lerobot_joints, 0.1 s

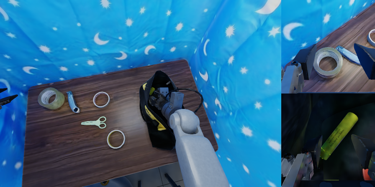R joints -127 -41 69 71 128 -26 -13, 707 -310 60, 58 38 -72, 19 -92 -33, 46. L joints 99 21 -81 -106 -113 41 -9, 590 272 267, 72 -31 -62, -39 -92 0, 60. Camera 454 -267 758, 34 3 -94, 9 -100 0
{"right_j1.pos": -126.7, "right_j2.pos": -41.1, "right_j3.pos": 68.5, "right_j4.pos": 70.9, "right_j5.pos": 127.7, "right_j6.pos": -26.3, "right_j7.pos": -12.6, "right_grip.pos": 47, "left_j1.pos": 99.5, "left_j2.pos": 21.4, "left_j3.pos": -80.8, "left_j4.pos": -105.6, "left_j5.pos": -112.5, "left_j6.pos": 41.5, "left_j7.pos": -9.5, "left_grip.pos": 61}

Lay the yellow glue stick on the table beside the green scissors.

{"right_j1.pos": -127.5, "right_j2.pos": -42.0, "right_j3.pos": 68.7, "right_j4.pos": 70.1, "right_j5.pos": 129.2, "right_j6.pos": -26.4, "right_j7.pos": -11.6, "right_grip.pos": 47, "left_j1.pos": 99.5, "left_j2.pos": 21.4, "left_j3.pos": -80.8, "left_j4.pos": -105.6, "left_j5.pos": -112.5, "left_j6.pos": 41.5, "left_j7.pos": -9.5, "left_grip.pos": 61}
